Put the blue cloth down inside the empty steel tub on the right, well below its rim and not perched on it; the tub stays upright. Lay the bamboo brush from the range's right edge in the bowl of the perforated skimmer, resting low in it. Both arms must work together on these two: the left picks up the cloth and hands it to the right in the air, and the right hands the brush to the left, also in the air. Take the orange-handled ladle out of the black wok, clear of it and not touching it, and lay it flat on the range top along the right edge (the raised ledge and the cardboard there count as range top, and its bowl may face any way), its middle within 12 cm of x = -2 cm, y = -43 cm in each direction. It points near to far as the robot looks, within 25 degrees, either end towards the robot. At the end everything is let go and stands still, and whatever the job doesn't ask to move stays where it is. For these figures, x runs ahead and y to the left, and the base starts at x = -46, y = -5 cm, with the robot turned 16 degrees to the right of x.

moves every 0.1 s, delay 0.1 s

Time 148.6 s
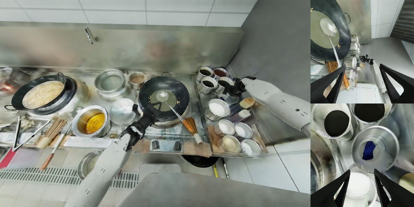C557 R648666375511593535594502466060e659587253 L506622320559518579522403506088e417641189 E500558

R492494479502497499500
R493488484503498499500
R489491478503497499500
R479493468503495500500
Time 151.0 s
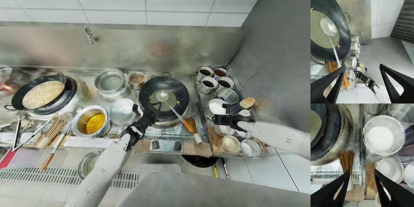C557 R610665322501584554600502495060e674568222 L506622320559518579522403506088e417641189 E500558

R486508476501497500500
R488509478501498500500
R486507479503497499500
R481510472503495499500
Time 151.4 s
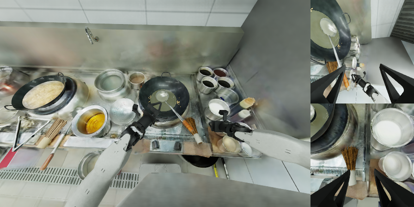C557 R603668313499582557600501500060e674568220 L506622320559518579522403506088e417641189 E500558

R485509477500497501500
R487509479501497500505
R485509479503496500505
R479513473503495500500
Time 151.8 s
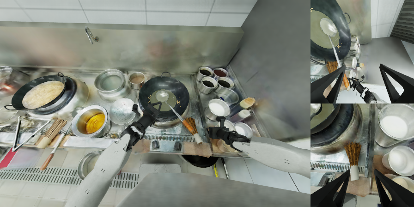C557 R598671305497580560600500505064e674570218 L506622320559518579522403506088e417641189 E500558

R484512476
R487512483502497500500
R490513487504497500500
R490516485502497500500
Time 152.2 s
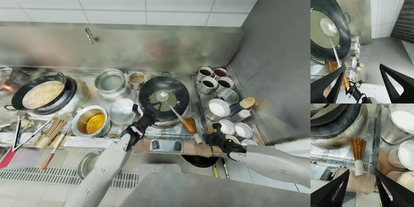C557 R592676298493578563599500511064e673573218 L506622320559518579522403506088e417641189 E500558

R490518482500497500500e496514494
R493511490e497510494
R496511492502498500500
R498515488
